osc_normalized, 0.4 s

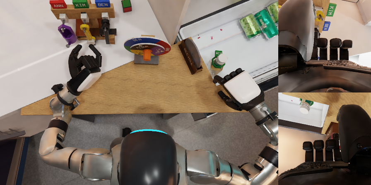R 244 -257 78, 16 57 -81, 73 48 49, 36, tips -65 74 187, -70 128 192, -56 85 122, -74 95 116, -93 101 109. L 376 210 131, 100 -7 7, 8 96 -25, 31, tips -24 -70 196, -26 -122 202, -29 -83 134, -49 -87 131, -70 -93 128. Camera 81 27 878, 18 0 -98, -1 -100 0

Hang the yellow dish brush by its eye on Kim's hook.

[0.000, 0.000, 0.000, 0.000, 0.000, 0.000, 0.27, 0.000, 0.000, 0.000, 0.000, 0.000, 0.000, 0.000, 0.000, 0.000, 0.000, 0.000, 0.000, 0.000, 0.000, 0.000, -0.092, 0.011, 0.032, 0.000, 0.000, 0.000, 0.20, 0.000, 0.000, 0.000, 0.000, 0.000, 0.000, 0.000, 0.000, 0.000, 0.000, 0.000, 0.000, 0.000, 0.000, 0.000]
